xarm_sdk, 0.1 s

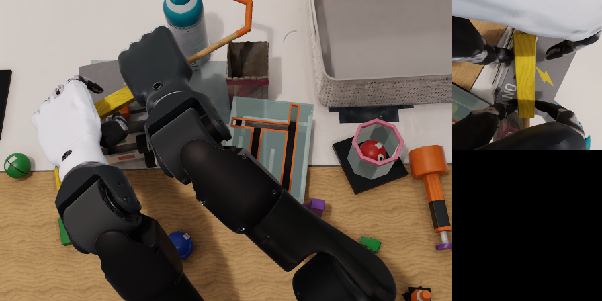R 574 158 201, 25 20 -95, 78 54 31, 19, tips -16 95 167, -15 140 177, -33 104 137, -39 104 115, -53 104 115. L 534 205 218, 59 -45 -67, 77 56 30, 33, tips 42 106 148, 42 165 146, 50 117 107, 63 116 91, 86 113 82. Camera 192 -1 876, 38 6 -92, 2 -100 -6
right.set_servo_cartesian([574.1, 157.7, 201.1, 161.7, -1.2, 124.8])
right.set_gripper_position(245)
right.move_thumb(-16.4, 95.4, 166.9)
right.move_index(-15.4, 140.3, 176.5)
right.move_middle(-33.4, 104.3, 136.7)
right.move_ring(-38.9, 104.0, 115.1)
right.move_little(-53.4, 104.1, 114.7)
left.set_servo_cartesian([534.3, 205.1, 217.9, 155.8, 42.6, 108.9])
left.set_gripper_position(473)
left.move_thumb(41.7, 106.0, 148.4)
left.move_index(41.7, 165.0, 145.8)
left.move_middle(50.1, 116.7, 106.5)
left.move_ring(62.7, 115.9, 91.3)
left.move_little(85.6, 113.5, 82.0)

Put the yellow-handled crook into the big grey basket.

right.set_servo_cartesian([573.8, 158.7, 203.7, 161.5, -1.1, 124.9])
right.set_gripper_position(70)
left.set_servo_cartesian([528.0, 208.4, 227.7, 155.9, 42.7, 109.0])
left.set_gripper_position(561)
left.move_thumb(41.7, 106.4, 148.2)
left.move_index(41.6, 164.3, 145.7)
